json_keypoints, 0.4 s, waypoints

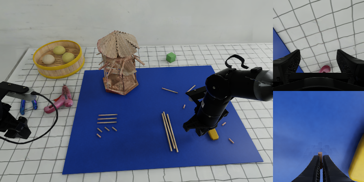R 286 -153 37, -3 -2 -100, 35 -94 0, 3. L 269 396 107, 11 -5 -99, 31 95 -2, 70. Camera 27 60 535, 66 -2 -75, -3 -100 0
{"right": {"points": [290.2, -151.1, 156.9, 282.4, -142.3, 36.9, 290.3, -163.6, 37.0]}, "left": {"points": [256.0, 403.0, 225.9, 282.9, 439.1, 106.0, 254.7, 353.9, 107.6]}}

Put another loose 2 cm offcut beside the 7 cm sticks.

{"right": {"points": [288.2, -151.8, 168.7, 281.5, -143.9, 48.7, 288.4, -162.7, 48.7]}, "left": {"points": [255.9, 402.8, 225.8, 282.6, 439.0, 105.8, 254.4, 353.9, 107.3]}}
